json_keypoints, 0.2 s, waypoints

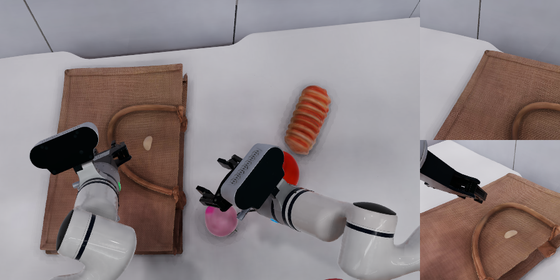R 356 22 157, 48 51 -71, 73 -68 0, 53. L 431 206 138, 61 7 -79, 27 -95 13, 29. Camera 110 59 1032, 34 -4 -94, -12 -99 0
{"right": {"points": [297.8, -40.0, 242.3, 328.9, 46.5, 156.9, 382.3, -3.2, 157.2]}, "left": {"points": [357.3, 197.4, 232.9, 437.1, 182.2, 141.3, 423.9, 229.0, 135.1]}}

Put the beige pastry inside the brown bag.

{"right": {"points": [297.9, -40.0, 242.2, 328.9, 46.7, 156.9, 382.6, -3.4, 157.1]}, "left": {"points": [342.4, 195.5, 256.5, 421.9, 179.7, 164.6, 408.3, 227.4, 158.2]}}
